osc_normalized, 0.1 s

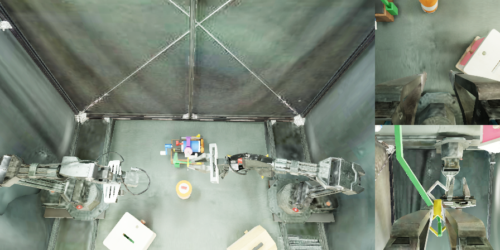R 86 0 277, 0 97 -26, -100 0 0, 11. L 1 254 237, 0 -30 -95, -100 -1 0, 32. Camera -229 12 1245, 45 0 -89, 2 -100 1

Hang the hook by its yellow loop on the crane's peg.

[-0.001, 0.003, -0.015, 0.000, 0.000, 0.000, 1.00, 0.000, 0.000, 0.000, 0.000, 0.000, 0.000, -0.25]
